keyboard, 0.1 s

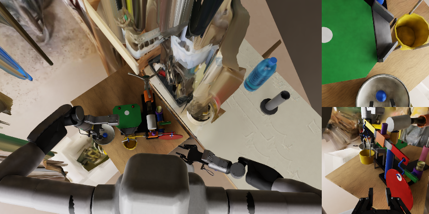R 102 1152 154, -90 26 35, 37 0 93, 24. L -267 1222 246, 25 97 -7, 5 -9 -99, 32. Camera 1223, 1 95 30, 100 -1 0

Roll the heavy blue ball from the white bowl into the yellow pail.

L> d2 f7 s1
